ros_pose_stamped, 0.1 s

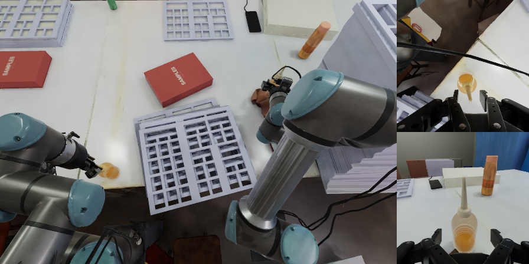R 667 -441 76, 81 -36 -47, -41 -91 0, 88. L 286 346 170, 0 0 -100, 76 65 0, 43. Camera 133 19 804, 37 -6 -93, -7 -100 4
right_pose: {position: {x: 0.6666, y: -0.4413, z: 0.0755}, orientation: {x: 0.838, y: -0.178, z: 0.504, w: 0.107}}
right_gripper: {position: 0.0876}
left_pose: {position: {x: 0.2863, y: 0.3460, z: 0.1701}, orientation: {x: 0.419, y: 0.908, z: 0.002, w: 0.001}}
left_gripper: {position: 0.0435}

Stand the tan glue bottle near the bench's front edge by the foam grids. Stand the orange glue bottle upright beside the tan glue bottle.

right_pose: {position: {x: 0.6981, y: -0.4545, z: 0.0556}, orientation: {x: 0.839, y: -0.178, z: 0.503, w: 0.107}}
left_pose: {position: {x: 0.2859, y: 0.3469, z: 0.1298}, orientation: {x: 0.419, y: 0.908, z: 0.002, w: 0.000}}
left_gripper: {position: 0.0434}
